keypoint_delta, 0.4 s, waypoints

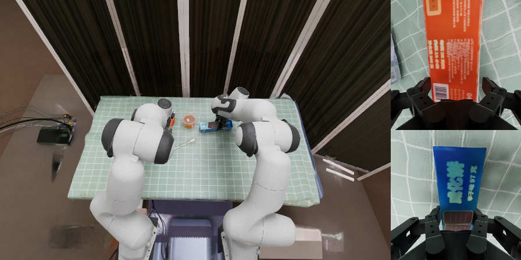R 166 1146 736, -31 95 -4, 16 1 -99, 47. L -194 1129 666, -20 98 8, 90 22 -39, 85. Camera 1181, 2 85 52, 100 -2 0

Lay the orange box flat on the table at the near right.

R484447484508501461495500540 L496505507507500498498500500
